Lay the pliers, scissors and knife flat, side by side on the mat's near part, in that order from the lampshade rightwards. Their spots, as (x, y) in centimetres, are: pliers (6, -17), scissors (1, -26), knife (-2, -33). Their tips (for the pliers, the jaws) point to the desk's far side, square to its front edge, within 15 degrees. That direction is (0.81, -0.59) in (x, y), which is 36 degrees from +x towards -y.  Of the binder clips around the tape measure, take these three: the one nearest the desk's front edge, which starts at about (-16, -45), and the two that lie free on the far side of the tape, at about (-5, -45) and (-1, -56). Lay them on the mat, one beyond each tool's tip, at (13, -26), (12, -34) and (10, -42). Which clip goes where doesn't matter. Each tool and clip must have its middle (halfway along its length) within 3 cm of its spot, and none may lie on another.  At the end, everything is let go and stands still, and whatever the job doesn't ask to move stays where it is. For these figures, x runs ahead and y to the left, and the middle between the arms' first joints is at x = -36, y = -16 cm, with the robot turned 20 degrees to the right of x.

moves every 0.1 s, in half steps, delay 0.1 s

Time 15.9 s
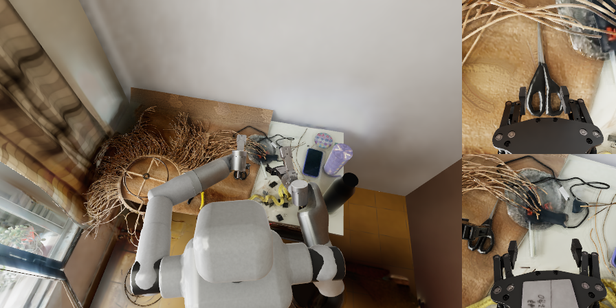C560 R550771393481560578597501524070e586760272 L511795402503591540600500492045e443723332

L510498509
L506498504
Le502488506
Le500488506
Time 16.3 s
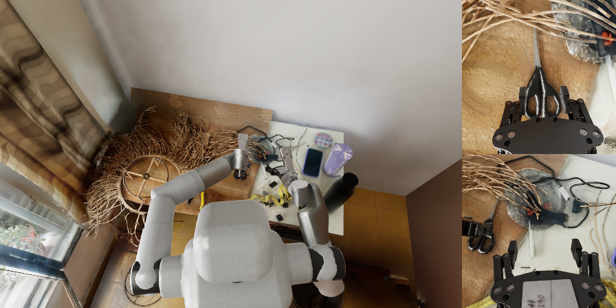C560 R550771393481560578597501524070e586760272 L512795403503592540600500492045e445723332

L498496504
hold
hold
hold
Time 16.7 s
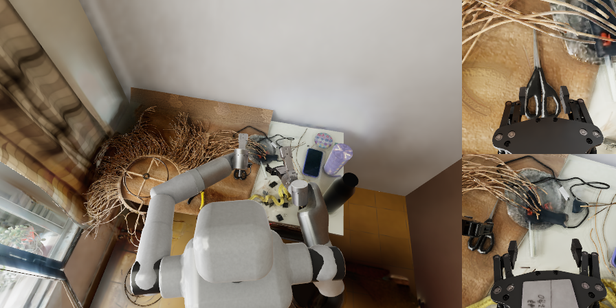C560 R550771393481560578597501524070e586760272 L512795403503591540600500492045e445722333

hold
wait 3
L497514516
L495526528
L493528528
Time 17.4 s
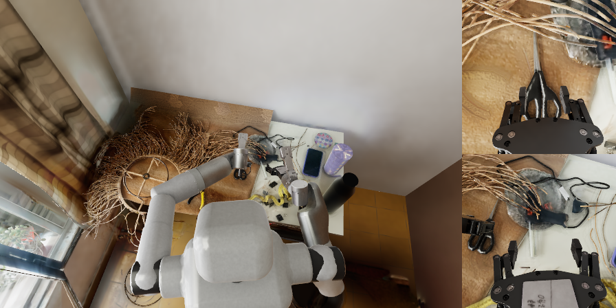C560 R550771393481560578597501524070e586760272 L512796405504591540600499492045e446721333

L495522520
L497520510
L500520502
L502520498
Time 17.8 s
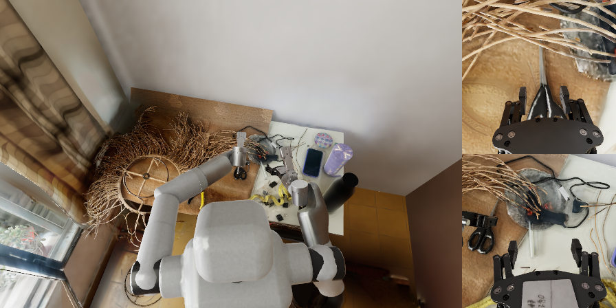C560 R550771393481560578597501524070e586760272 L511801409503591540600500492045e449721333

L502518498
L500516498
L502516496
L502516498
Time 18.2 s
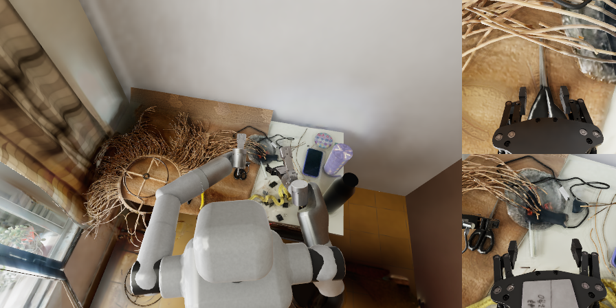C560 R550771393481560578597501524070e586760272 L511803409503591540600500492045e450722333

L502510498
L502504498
L500504498
L500504498
